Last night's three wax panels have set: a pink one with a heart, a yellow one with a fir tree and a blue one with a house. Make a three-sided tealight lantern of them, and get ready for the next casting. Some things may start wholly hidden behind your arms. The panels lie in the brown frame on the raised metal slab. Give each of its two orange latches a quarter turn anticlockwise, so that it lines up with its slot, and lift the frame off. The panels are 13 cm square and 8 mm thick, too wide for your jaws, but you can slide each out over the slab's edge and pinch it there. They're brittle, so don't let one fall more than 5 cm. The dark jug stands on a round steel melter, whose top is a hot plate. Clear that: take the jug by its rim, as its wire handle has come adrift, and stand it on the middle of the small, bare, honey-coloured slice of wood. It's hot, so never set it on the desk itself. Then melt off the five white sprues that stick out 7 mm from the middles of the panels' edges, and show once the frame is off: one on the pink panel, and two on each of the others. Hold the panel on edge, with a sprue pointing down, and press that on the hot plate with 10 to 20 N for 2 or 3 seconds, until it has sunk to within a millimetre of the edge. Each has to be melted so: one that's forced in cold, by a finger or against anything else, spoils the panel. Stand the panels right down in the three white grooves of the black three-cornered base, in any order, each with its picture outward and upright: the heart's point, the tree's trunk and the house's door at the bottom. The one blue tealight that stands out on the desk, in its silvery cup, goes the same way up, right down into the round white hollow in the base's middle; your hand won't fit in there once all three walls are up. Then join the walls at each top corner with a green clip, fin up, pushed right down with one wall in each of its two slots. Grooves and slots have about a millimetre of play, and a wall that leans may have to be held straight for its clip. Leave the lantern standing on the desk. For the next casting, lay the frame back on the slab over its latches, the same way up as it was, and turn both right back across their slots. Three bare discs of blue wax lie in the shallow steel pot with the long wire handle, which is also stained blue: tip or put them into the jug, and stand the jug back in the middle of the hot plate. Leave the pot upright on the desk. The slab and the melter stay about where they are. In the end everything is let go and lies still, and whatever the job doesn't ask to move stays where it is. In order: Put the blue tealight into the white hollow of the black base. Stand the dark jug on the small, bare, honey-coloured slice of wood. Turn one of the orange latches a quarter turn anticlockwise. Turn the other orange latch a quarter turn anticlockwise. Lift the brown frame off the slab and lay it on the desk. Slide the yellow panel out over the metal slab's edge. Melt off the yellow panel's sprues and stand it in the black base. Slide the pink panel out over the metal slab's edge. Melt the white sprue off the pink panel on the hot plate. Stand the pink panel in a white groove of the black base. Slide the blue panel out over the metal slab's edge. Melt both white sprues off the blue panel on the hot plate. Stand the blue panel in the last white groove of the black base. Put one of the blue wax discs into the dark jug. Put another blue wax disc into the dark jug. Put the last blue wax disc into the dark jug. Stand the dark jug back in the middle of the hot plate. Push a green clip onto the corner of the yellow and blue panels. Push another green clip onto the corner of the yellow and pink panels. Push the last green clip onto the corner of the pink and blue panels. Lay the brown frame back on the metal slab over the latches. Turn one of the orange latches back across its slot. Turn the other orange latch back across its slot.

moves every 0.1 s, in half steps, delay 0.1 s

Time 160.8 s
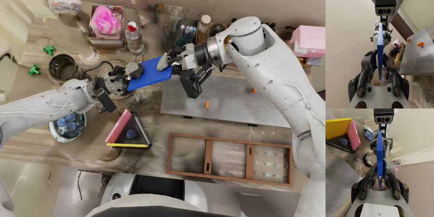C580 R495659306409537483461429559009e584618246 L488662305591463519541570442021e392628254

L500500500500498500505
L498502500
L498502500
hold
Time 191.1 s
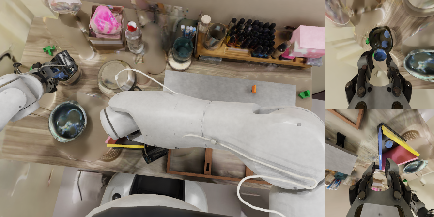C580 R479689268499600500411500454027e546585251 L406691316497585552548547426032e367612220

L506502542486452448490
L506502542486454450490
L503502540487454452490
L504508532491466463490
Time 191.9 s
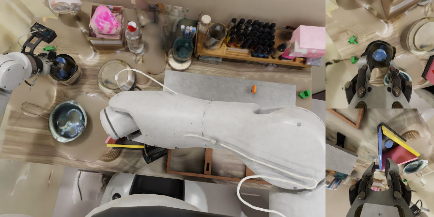C580 R479689268499600500411500454027e546585251 L408697326520588542590500457032e375632224

L500544500
L500528498e512520498
L502508500
L502496502
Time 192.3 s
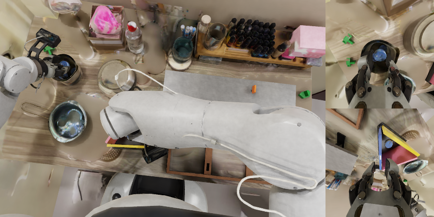C580 R479689268499600500411500454027e546585251 L408704326520588542590500457032e376635224

L500498502
hold
R519500503492512510500 L502498502500500500514
R538500505486524521500 L500498502500500500511
R564498514478540535500 L500466502500500500509
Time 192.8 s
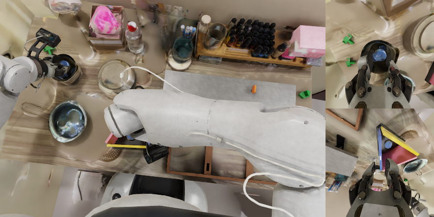C580 R481689268495600497409494458027e552586251 L408704326521588542590499457037e377635224

R578496516472548544500 L500436500
R590498522470554544500e669542466 L491442508495500505500
R589498520470554544500e655546448 L483470507485498509500
R591500519470554544505 L470494512464494515500
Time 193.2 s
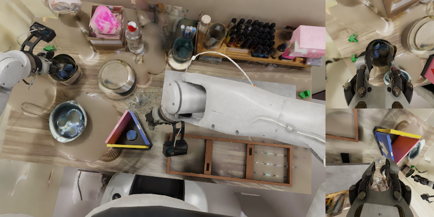C580 R495687271463592486408461492027e581594248 L406696326518591538591500458042e377633227

R591500519470554544505 L458504514449492522500
R593502519470554544505 L462500524453494521500
R593502519470554544500 L468498524461494518500
R595504519467554543500 L483498515479496508500
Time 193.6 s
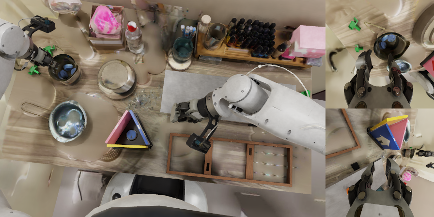C580 R511686275430571488430437534033e605604233 L398698327503600506592499461042e386632244

R593502519468554545500 L485492509495498505500
R594504521470554544500 L496498503e491476504
R593504519469554542500 Le489474504
R595504519469554540500 L494496501
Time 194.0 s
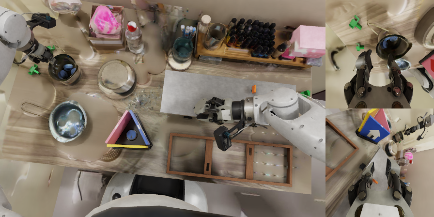C580 R528685279410543505472432568033e616613218 L397698328501600500593499463042e388626251

R595504519469554540500e525536428 L498498500
R601506520466556533505e524526424
R607506518462558525505 Le492482501
R612504520461558518500 Le493478503
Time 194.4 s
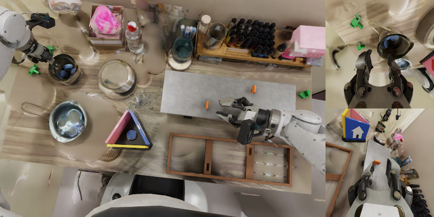C580 R547684284409522535519449584036e622618204 L397698328500600500593500463042e387624251

R611502518458558514500 L496496501
R614498519458558512500 L498496502
R612496520458558512500
R612492522458558512500
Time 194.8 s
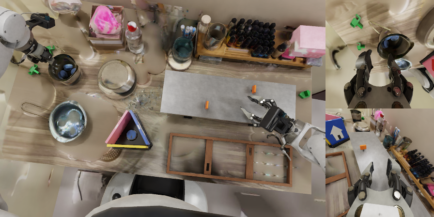C580 R569685289427529562559480578038e625615190 L396697328500600500593500463042e386621252

R610492520459556512500 Le494480503
R610490522459556512500 Le494478503
R612490522459556512500 L494498501
R608486522461554511500
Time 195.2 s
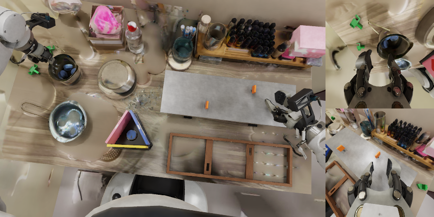C580 R592686293453547575587508549038e626611181 L396697328500600500593500463042e386619252

R606488523461554511500
R585488521469544508500
R568488518477534506500 Le496484503
R533490512489516504500 Le496484503
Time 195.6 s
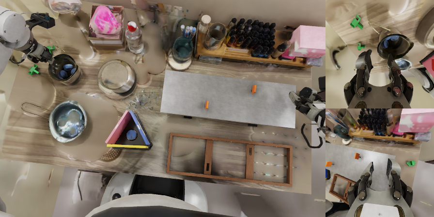C580 R611685296476565572597524511038e626609179 L397697328500600500593500463042e385619252

R510492508 L496498499
R498498502
hold
hold
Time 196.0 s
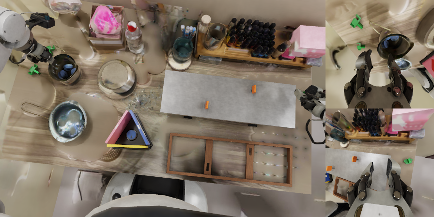C580 R614684297478566571597525506038e626609180 L396697328500600500593500463042e385617253

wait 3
L498520500500504500500
L496542501500508500500
L496550499
L496544499
L498538498
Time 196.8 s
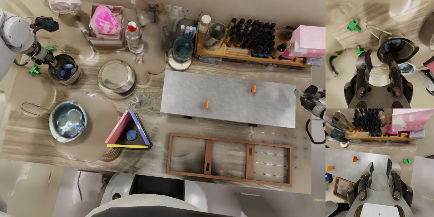C580 R614684297478566572597525506038e626609180 L396704329501600501592500460042e387619253

L497536496
L497522496500500500460
L498508498500500500460
L498502500500500502470
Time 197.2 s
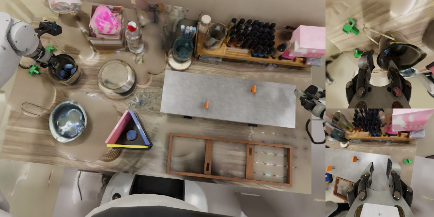C580 R614684297478566572597525506038e626609180 L396710329501600501592500460020e389621254

L500500500498502502489
L498500500500502500490
L498500500500500500490
L498500500500500500490
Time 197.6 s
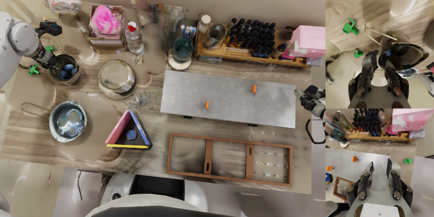C580 R614684297478566572597525506038e626609180 L396710329500600500591500459010e388621254

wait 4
L500470500
L500440500
L522428500502492498490
L544436496502486498490
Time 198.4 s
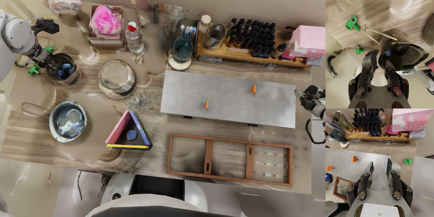C580 R614684297478566572597525506038e626609180 L396703328500600499592500461010e387619253

L575440486502480498490
L596436480504472497490
L610442477503470495490
L613450475501468496490e501478508
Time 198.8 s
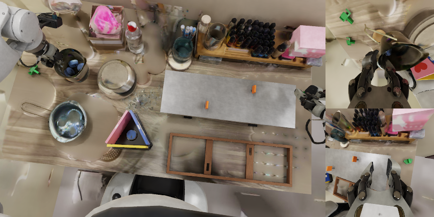C580 R614684297478566572597525506038e626609180 L410691324500600500598500480010e384616252

L617466472501466496490e509482517
L619478471501468496490
L607494474501472496490
L596502478501476496490
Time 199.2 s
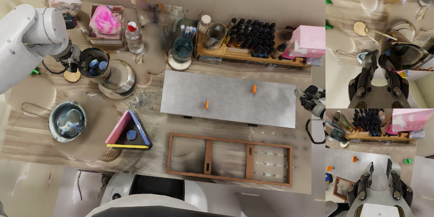C580 R614684297478566572597525506038e626609180 L433686318502600501600498507010e386614254

L558522485500486498490
L531536492e512504510
L509526496e503496504
L500506500
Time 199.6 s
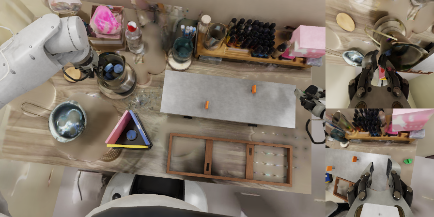C580 R614684297478566572597525506038e626609180 L443691315504600501599496515010e389616256

L501496504
L502496502
L502496502
L502496502
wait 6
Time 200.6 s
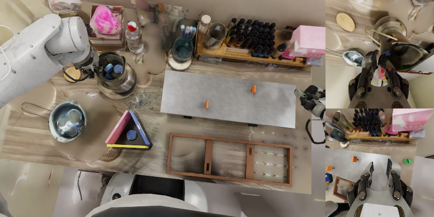C580 R614684297478566572597525506038e626609180 L443691316503600501599497515010e389616257

L498504500500498502490
L494510501499500504490
L493514503499502506490
L494514503
L498514502e503488507
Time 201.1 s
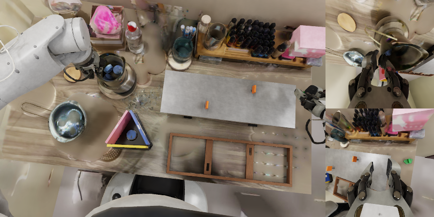C580 R614684297478566572597525506038e626609180 L443692316501600500599499515010e390616258

L498510500e501486506
L494502501
L496500503
hold
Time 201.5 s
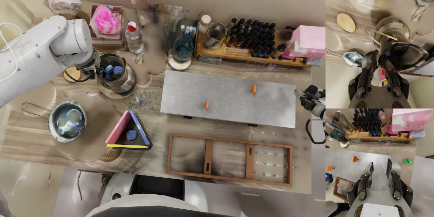C580 R614684297478566572597525506038e626609180 L443694316500600500599500515010e390614258

hold
L498500500500500500524
L498500500500500500524
L498500500500500500519
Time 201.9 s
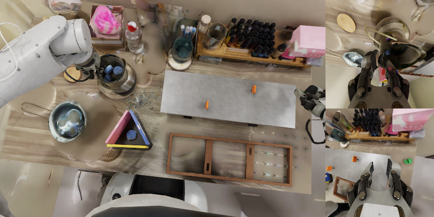C580 R614684297478566572597525506038e626609180 L442694316500600501599499515021e390614258

L498502500500500500505
hold
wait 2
L500468498
L500434498
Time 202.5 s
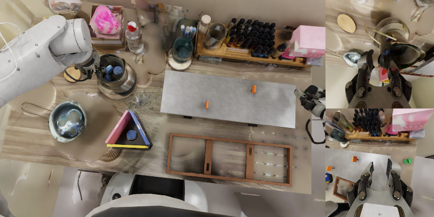C580 R614684297478566572597525506038e626609180 L442693316501600500599499515033e390613258

L501404504
L499394504
L499376504502500502493e494426501
L497362505503500504493e498398498
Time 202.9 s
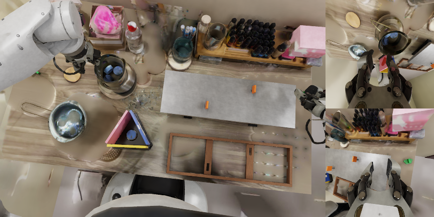C580 R614684297478566572597525506038e626609180 L442674316501600499599499516032e388604258

L481374508511494506491
L461392509518488511495
L438436506526480518500
L418466509533472524500e536292430
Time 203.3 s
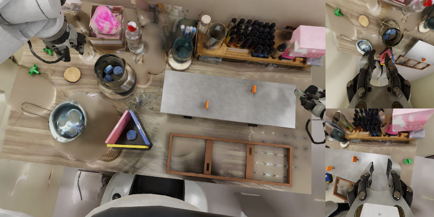C580 R614684297478566572597525506038e626609180 L439652317497600507598501520023e387586255

L368484511545454536500e555288414
L316482516561436545500e560310407
L281480515571426552500e557350416
L256478509576418557500e547392436
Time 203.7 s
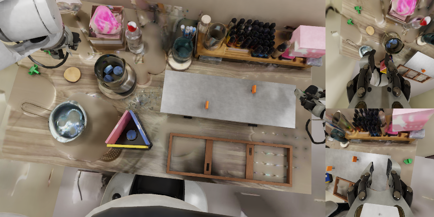C580 R614684297478566572597525506038e626609180 L432651320485596525594506532023e393563249

L250496502576416559500e545430471
L249516495577416561500e556462508
L265564485568422558500e563504555
L282604476559428556500e563552594
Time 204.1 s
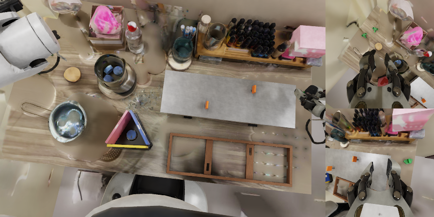C580 R614684297478566572597525506038e626609180 L413654325464582545582505557023e398556247

L314644464544438549500e556598616
L356670460530454541500e547638619
L407680463513472528500e535658601
L457668476503486514500
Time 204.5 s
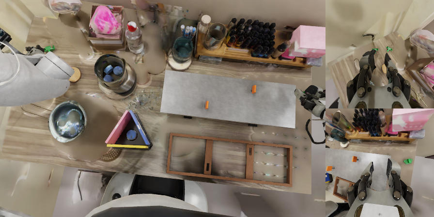C580 R614684297478566572597525506038e626609180 L387678324433557548559502581023e407571263

L475646497506492509500
L477648494506492509500
L478628492505494507500
L484606493505494505500e513618495
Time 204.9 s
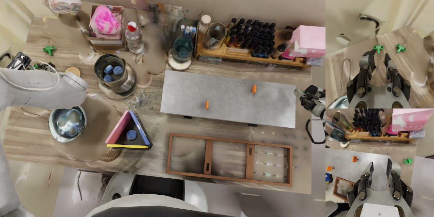C580 R614684297478566572597525506038e626609180 L380707323426550545552501585023e413599272

L491558496e500568492
L497522496
hold
hold
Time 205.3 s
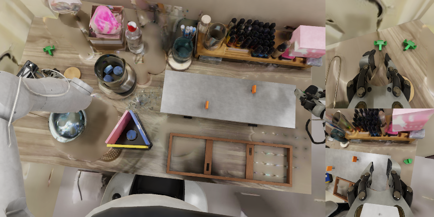C580 R614684297478566572597525506038e626609180 L379718322424548544550500586023e414612272

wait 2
L487510507500506500500
L474518511500510500500
L465518511500506502500
L472514511
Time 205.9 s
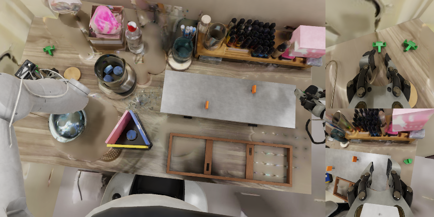C580 R614684297478566572597525506038e626609180 L376720324426548547554500584023e414614271

L478512512
L478512512
L487508507500502500476
L496502503500502500476
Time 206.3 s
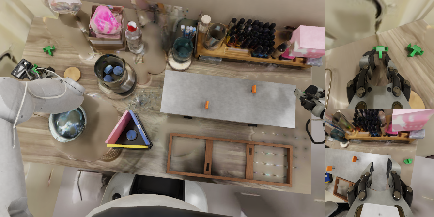C580 R614684297478566572597525506038e626609180 L371722326426548548554499584018e413617270

L500500500498500500487
L500500498498500500493
L500502500500500500493
L500502500500500500493
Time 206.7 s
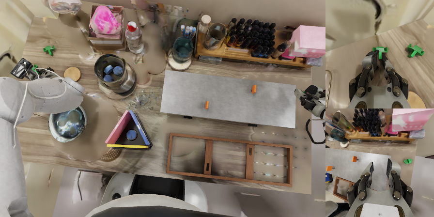C580 R614684297478566572597525506038e626609180 L371722326426548548555500584007e413617270

hold
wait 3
L506470497
L507440495500500498493
L526424485494500489493
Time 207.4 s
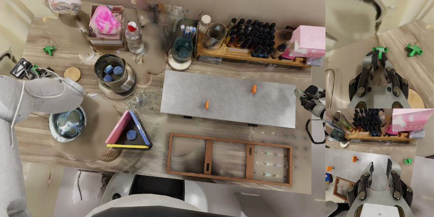C580 R614684297478566572597525506038e626609180 L372719326427548548555500584007e412613270

L544422473488500482493
L572422460485500472493e440386471
L588422449481500465493e430390454
L599424445480500461493
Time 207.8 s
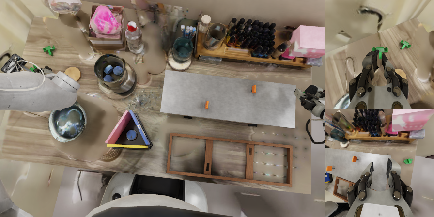C580 R614684297478566572597525506038e626609180 L382705318434563541554502584007e403592268

L600420447481500463493
L597420445481500463493
L598420447481500463493
L598422447481500463493e457452435
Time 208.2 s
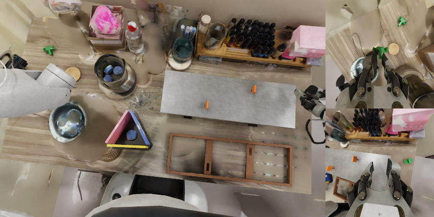C580 R614684297478566572597525506038e626609180 L402690305454584529554501584007e392575256

L599424445480500461493e464458438
L605434443480500459493
L605444442478500461493
L610464436476500460493
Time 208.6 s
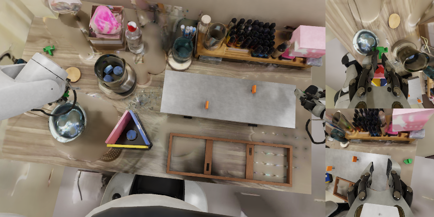C580 R614684297478566572597525506038e626609180 L422677292479597512554501584007e386568245

L614478434476500458493e502484489
L613498430476500458493e509492502
L607510431476502460493
L610518424472502459493
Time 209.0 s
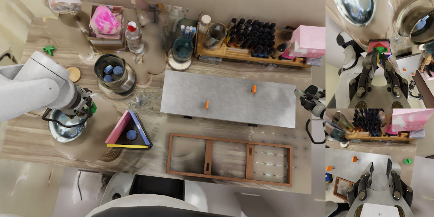C580 R614684297478566572597525506038e626609180 L446674278510599494554499584007e386566244

L610520424472500459493e510528531
L610520424472500459493e515530538
L606522423472502460493
L588524437477502466493
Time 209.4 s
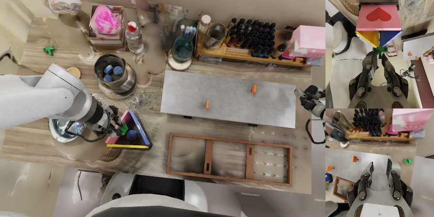C580 R614684297478566572597525506038e626609180 L470677263540588475553499585007e388573250

L570526448483502473493
L541538470489500486493
L517548485495500495493
L503532495
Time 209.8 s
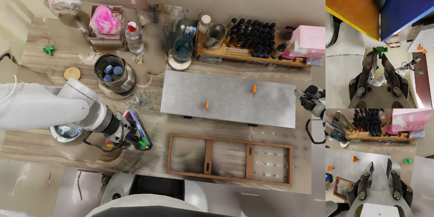C580 R614684297478566572597525506038e626609180 L482684254554577466553499585007e391581258

L499510496
hold
hold
L500506502
L503510504
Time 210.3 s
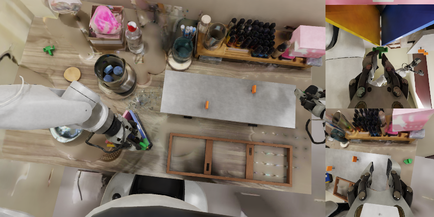C580 R614684297478566572597525506038e626609180 L482686254554577466553500585007e392583259

L500508502
hold
L500508502
L500516502
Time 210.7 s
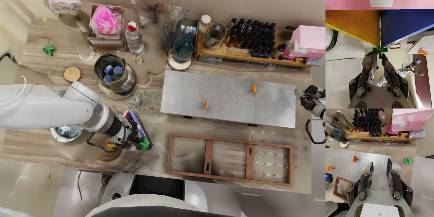C580 R614684297478566572597525506038e626609180 L482688254554577466553500585007e393584260

L500514500
L500510500
L500504502
hold
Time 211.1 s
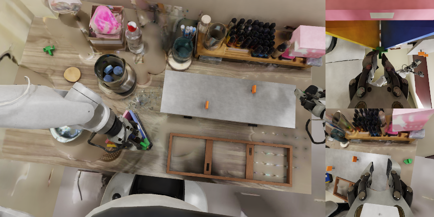C580 R614684297478566572597525506038e626609180 L482690254554577466553500585007e394585261

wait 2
R515500503494520499500 L500504500
R528500507489540498500 L500510500
R531494512486554499500 L500508500
R535496514482562499500
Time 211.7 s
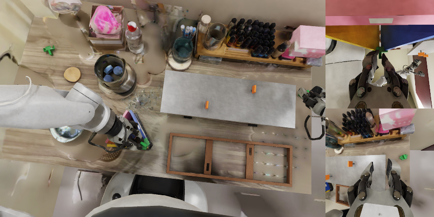C580 R619685297495571570596523483038e626609182 L482691254554577466553500585007e394585261

R534506516480566500500 L500502500498500500521
R534520518482566499500 L500502500498500500521
R536550520481566497500 L482476512500500500516
R537580515479566498500 L464450523
